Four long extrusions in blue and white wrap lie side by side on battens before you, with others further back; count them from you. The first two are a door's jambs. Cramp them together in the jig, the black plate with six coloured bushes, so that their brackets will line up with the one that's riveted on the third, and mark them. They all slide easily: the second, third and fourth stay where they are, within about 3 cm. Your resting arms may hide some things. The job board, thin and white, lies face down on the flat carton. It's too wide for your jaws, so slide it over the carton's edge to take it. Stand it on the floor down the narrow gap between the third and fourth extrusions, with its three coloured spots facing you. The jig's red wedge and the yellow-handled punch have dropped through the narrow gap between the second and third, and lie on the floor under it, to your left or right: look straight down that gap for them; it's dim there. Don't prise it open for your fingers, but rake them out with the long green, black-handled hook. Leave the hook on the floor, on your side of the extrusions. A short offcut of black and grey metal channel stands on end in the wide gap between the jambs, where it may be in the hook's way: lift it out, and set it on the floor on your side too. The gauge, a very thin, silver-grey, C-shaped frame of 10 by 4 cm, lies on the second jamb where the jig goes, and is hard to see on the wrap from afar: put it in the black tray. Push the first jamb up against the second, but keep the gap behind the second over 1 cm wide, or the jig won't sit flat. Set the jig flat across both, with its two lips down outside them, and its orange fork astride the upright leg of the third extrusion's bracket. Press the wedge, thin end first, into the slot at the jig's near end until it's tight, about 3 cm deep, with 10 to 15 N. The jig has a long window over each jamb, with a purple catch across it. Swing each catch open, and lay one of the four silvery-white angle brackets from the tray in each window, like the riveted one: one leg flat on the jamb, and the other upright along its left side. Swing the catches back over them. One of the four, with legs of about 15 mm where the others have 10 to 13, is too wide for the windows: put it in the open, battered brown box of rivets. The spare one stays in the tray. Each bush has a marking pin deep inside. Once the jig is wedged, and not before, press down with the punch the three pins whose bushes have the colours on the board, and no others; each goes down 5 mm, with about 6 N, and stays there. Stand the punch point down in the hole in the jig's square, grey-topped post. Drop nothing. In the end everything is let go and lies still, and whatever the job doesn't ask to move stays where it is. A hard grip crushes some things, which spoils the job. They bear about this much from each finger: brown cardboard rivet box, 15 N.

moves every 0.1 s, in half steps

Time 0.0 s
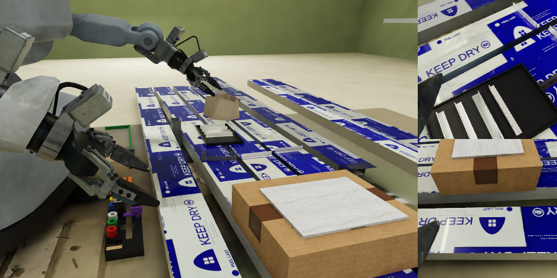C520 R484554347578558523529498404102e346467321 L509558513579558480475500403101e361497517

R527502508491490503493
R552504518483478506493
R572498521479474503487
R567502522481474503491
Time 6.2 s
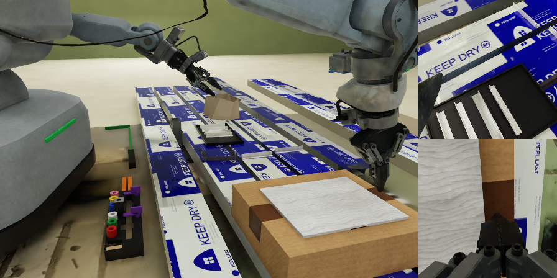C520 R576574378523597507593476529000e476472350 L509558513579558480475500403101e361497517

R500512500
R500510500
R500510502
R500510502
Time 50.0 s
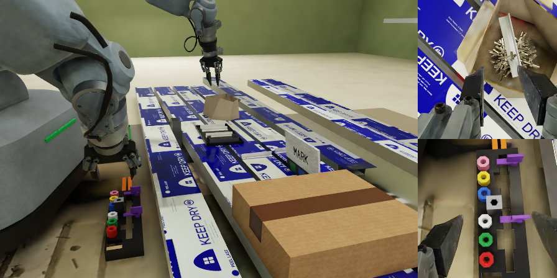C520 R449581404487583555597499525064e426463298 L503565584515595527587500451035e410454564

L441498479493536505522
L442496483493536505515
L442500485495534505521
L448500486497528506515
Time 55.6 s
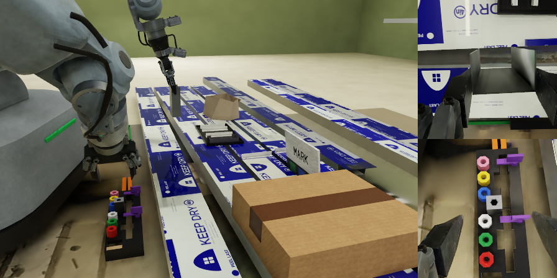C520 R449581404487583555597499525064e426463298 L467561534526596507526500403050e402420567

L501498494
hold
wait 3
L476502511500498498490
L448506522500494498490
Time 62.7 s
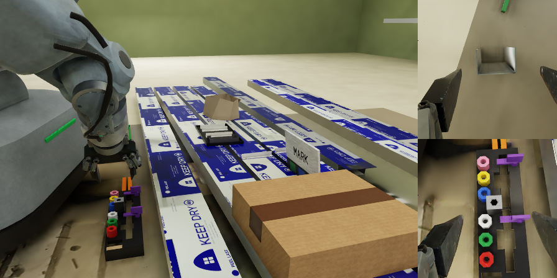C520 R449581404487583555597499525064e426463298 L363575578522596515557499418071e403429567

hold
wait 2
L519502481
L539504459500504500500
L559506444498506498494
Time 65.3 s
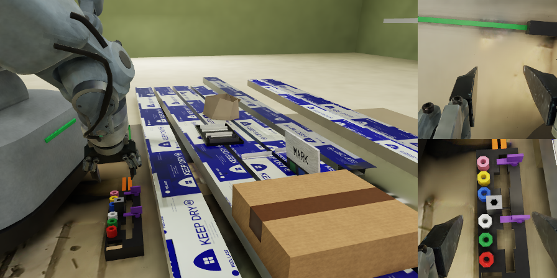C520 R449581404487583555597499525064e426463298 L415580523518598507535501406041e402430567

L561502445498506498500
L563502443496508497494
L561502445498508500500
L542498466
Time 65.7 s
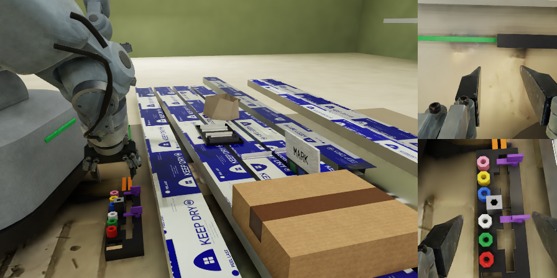C520 R449581404487583555597499525064e426463298 L425581513518598506530500405036e402438567

L539498468
L535500471500502498500
L542500464498504498500
L527498480
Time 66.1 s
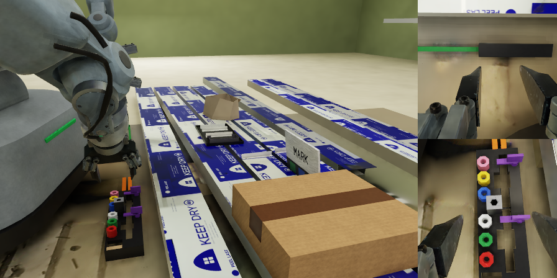C520 R449581404487583555597499525064e426463298 L430582507518598505529500404035e402444566

L525498484498502498494
L523500483498502498494
L525500482
L522500487
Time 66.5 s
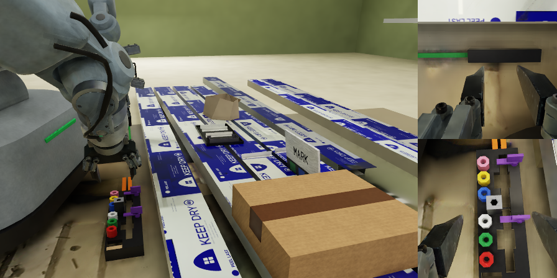C520 R449581404487583555597499525064e426463298 L433582504518598504528499404030e402447566

L520500489500502500500
L518500491
L520498491
L518498491
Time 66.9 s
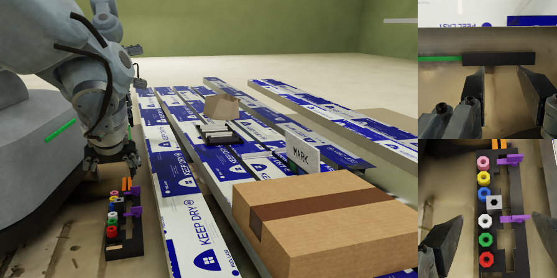C520 R449581404487583555597499525064e426463298 L435582502517598504527499404030e402449565

L515498494
L510498498
L508498501
L508498501
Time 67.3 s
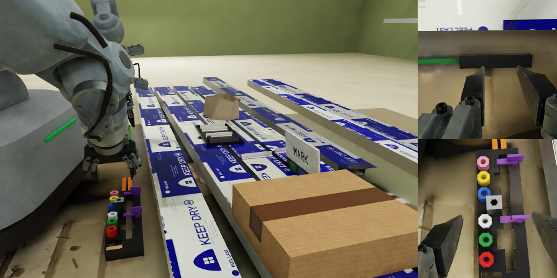C520 R449581404487583555597499525064e426463298 L436582501518598504527499404030e403450565

L504500501
L502500500
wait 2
L508528499
L512558500
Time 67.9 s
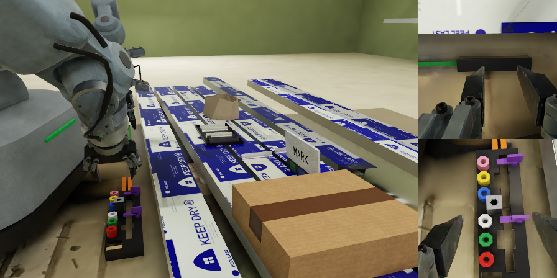C520 R449581404487583555597499525064e426463298 L438585501518598504527498404030e403453564

L515570506
L517568511
L523550512
L524534514
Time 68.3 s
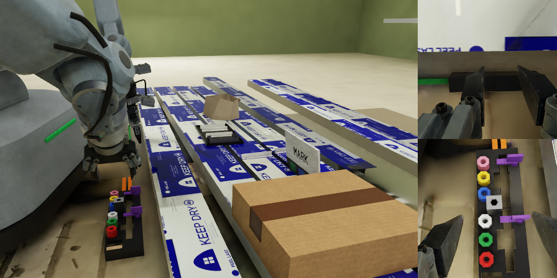C520 R449581404487583555597499525064e426463298 L441596501518598504527499404030e403461562

L528516512
L529506510
L531500509
L537500510
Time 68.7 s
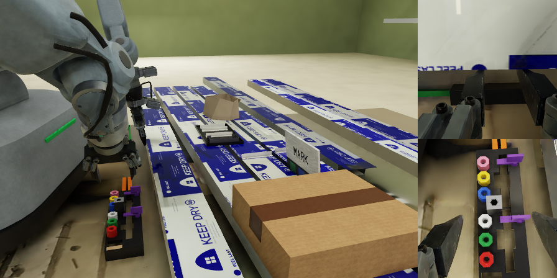C520 R449581404487583555597499525064e426463298 L445599503516599504526499404030e404463561

L545498513
L541498512
L529498508
L523498508
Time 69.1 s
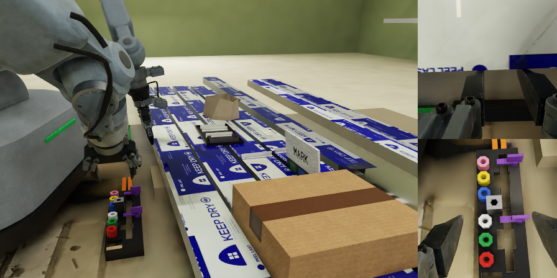C520 R449581404487583555597499525064e426463298 L450599504517598504527499404030e405463561

L521498507
L527498508
L527498508
L525498506
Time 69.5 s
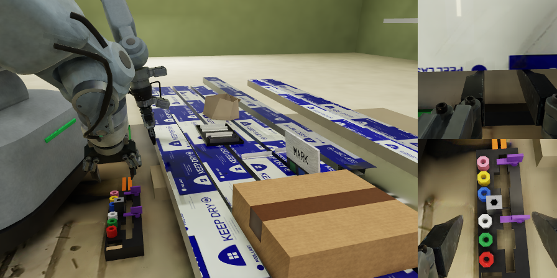C520 R449581404487583555597499525064e426463298 L452599505516599504526499404030e406464561

L527496506
L527496506
L525496508
L519496507
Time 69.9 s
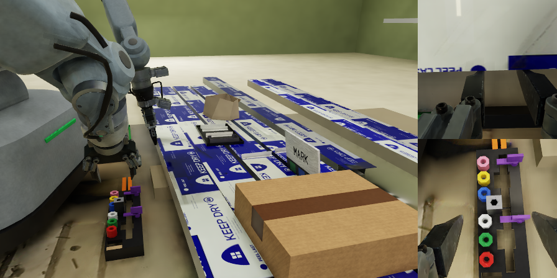C520 R449581404487583555597499525064e426463298 L453599505516599504526499404030e406463561

L519496505
L519496505
L519496507
L519496507
L519496505
L498466500
L477436494
L477450492506542499500
L484484487511582506500
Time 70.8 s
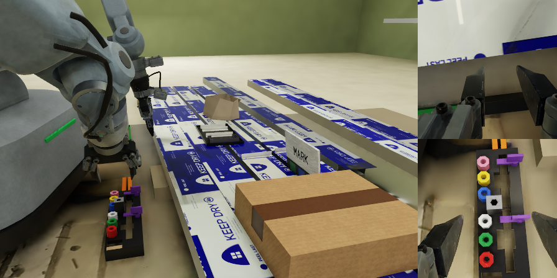C520 R449581404487583555597499525064e426463298 L451591505519598504506503400030e406458563

L490500497515592506500
L498500502516590504500
L494500501517590507500
L496500501517590507500
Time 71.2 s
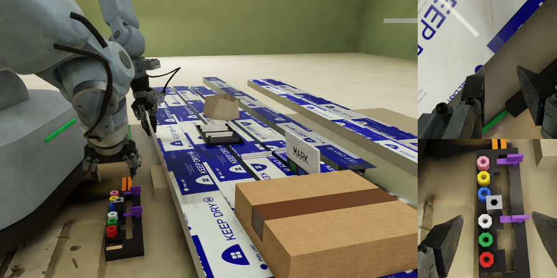C520 R449581404487583555597499525064e426463298 L451591505518598503449512415030e408457563

L472498512503568505505
L450498525493544507505
L435498543493536509509
L440498537491536507506
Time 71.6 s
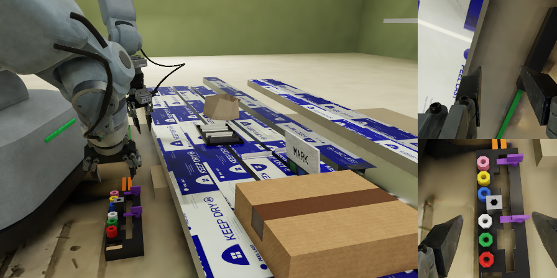C520 R449581404487583555597499525064e426463298 L444590508515599494419509443035e407447565

L459500528495520505500
L466500525497518506506
L467498517493524505506
L461498530495520505500
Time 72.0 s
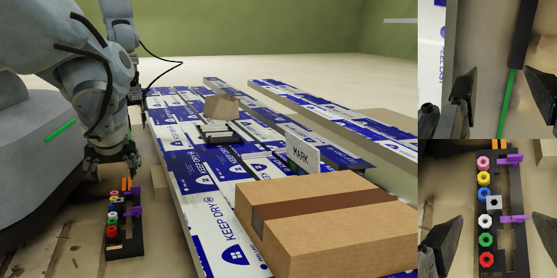C520 R449581404487583555597499525064e426463298 L436590513510599487409503459043e405440567

L477500519498510502500
L478500515500510502505
L474500510497512504505
L473500516497510506500
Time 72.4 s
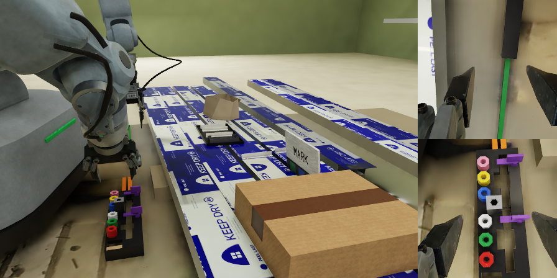C520 R449581404487583555597499525064e426463298 L433589515508598484406502467048e404437567

L478502515497510504500
L478502513500510502500
L476500513499508504500
L476500511497508504500
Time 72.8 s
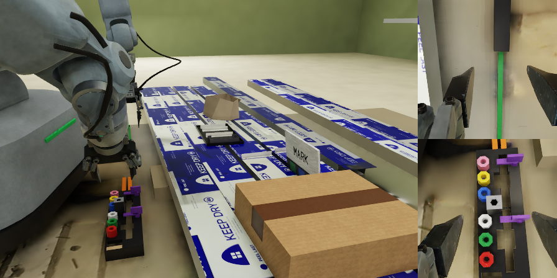C520 R449581404487583555597499525064e426463298 L431589517505598482404500473049e403435567

L482500511500506502500
L485502508
L490502502
L492500501
L492500501
L492500501
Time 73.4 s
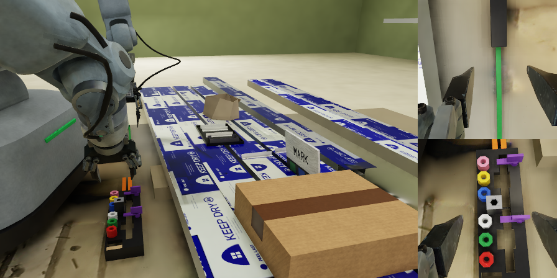C520 R449581404487583555597499525064e426463298 L429589518505598482403500475049e403434567

L492500501
L496500501
hold
hold
hold
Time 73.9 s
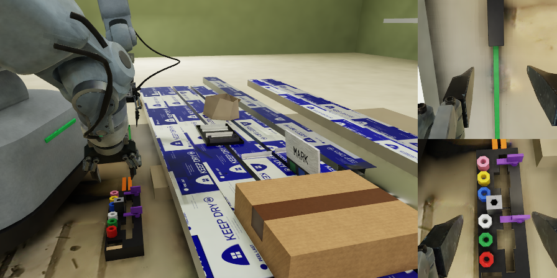C520 R449581404487583555597499525064e427464298 L429589518504598482403499475049e403434567

R496522512500500500483
R495544521500500500483
R488556526500500502488
R491552521
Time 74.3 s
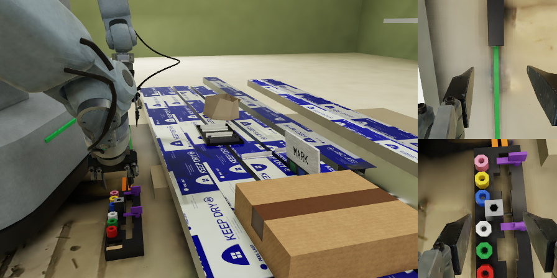C520 R448588408487583555597499525048e429469301 L429589518504598482403499475049e403434567

R494534513
R495530509
R496530512
R494528513
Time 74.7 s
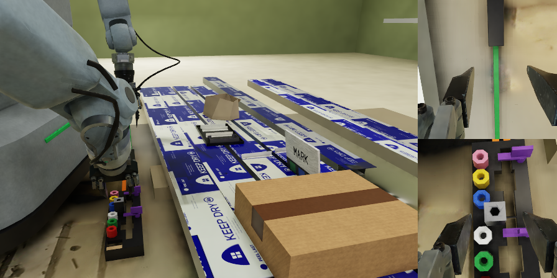C520 R448594411487583554597500524048e430474304 L429589518504598482403499475049e403434567

R497524510
R497520508
R495516505
R495514505e493514507
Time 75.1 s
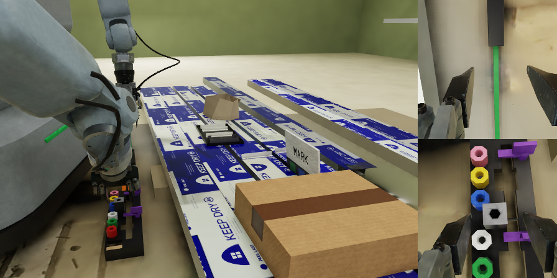C520 R447597412487583554597500524048e430476306 L429589518504598482403499475049e403434567

R497514508
R498514510
R501510506
R499506504500500498460
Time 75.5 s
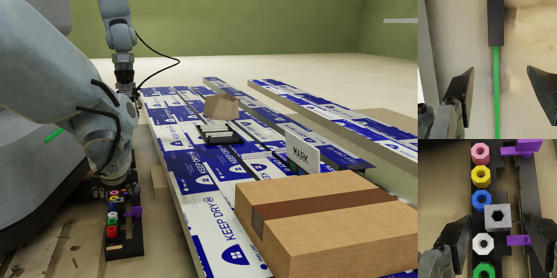C520 R447600412487583554597500525042e430478307 L429589518504598482403499475049e403434567

R502502502500500498460
R499500504500500500464
R499498504500500500480
R499500504500500500479
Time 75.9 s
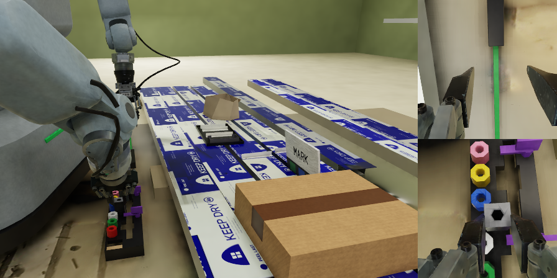C520 R447600413487583554597499524022e430478307 L429589518504598482403499475049e403434567

R499500504502500500479
hold
hold
hold
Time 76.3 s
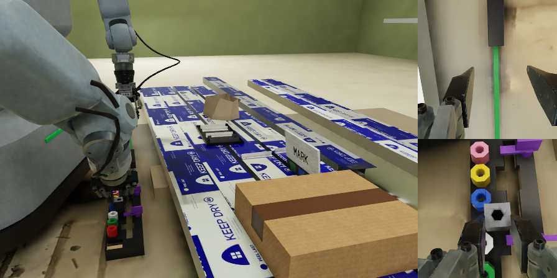C520 R447600413487583555597499525022e429477307 L429589518504598482403499475049e403434567

hold
R500452500
R500404500
R505374505
R506370513
